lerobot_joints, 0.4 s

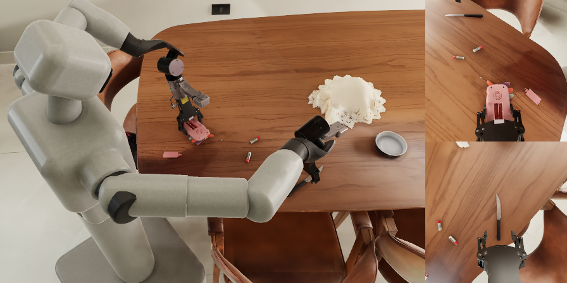R joints 85 39 -104 -56 133 57 -35, 564 -313 87, 18 0 -98, -3 -100 0, 69. L joints -89 41 121 -91 -53 25 -34, 408 103 41, 1 -41 -91, -100 -6 1, 67. Camera -85 -644 1162, 37 46 -81, 78 -62 0
{"right_j1.pos": 85.4, "right_j2.pos": 39.0, "right_j3.pos": -104.4, "right_j4.pos": -56.4, "right_j5.pos": 132.7, "right_j6.pos": 57.3, "right_j7.pos": -34.6, "right_grip.pos": 98, "left_j1.pos": -89.1, "left_j2.pos": 41.2, "left_j3.pos": 120.7, "left_j4.pos": -91.1, "left_j5.pos": -52.7, "left_j6.pos": 24.9, "left_j7.pos": -33.8, "left_grip.pos": 95}

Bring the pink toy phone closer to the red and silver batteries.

{"right_j1.pos": 85.4, "right_j2.pos": 39.0, "right_j3.pos": -104.4, "right_j4.pos": -56.4, "right_j5.pos": 132.7, "right_j6.pos": 57.3, "right_j7.pos": -34.6, "right_grip.pos": 100, "left_j1.pos": -90.4, "left_j2.pos": 32.3, "left_j3.pos": 123.1, "left_j4.pos": -82.5, "left_j5.pos": -44.8, "left_j6.pos": 12.3, "left_j7.pos": -45.6, "left_grip.pos": 79}
